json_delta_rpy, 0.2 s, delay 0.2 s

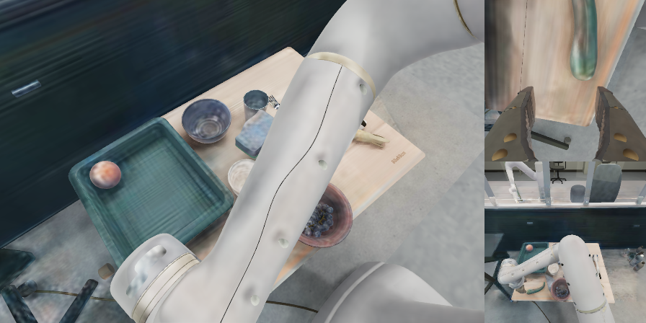R 395 292 73, 0 0 -100, -99 -16 0, 69. Camera 369 239 617, 34 -30 -89, -65 -76 0

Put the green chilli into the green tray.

{"arm": {"position": {"x": -3.6, "y": -10.8, "z": -2.4}, "rotation": {"roll": 0.0, "pitch": -0.1, "yaw": 0.0}}}
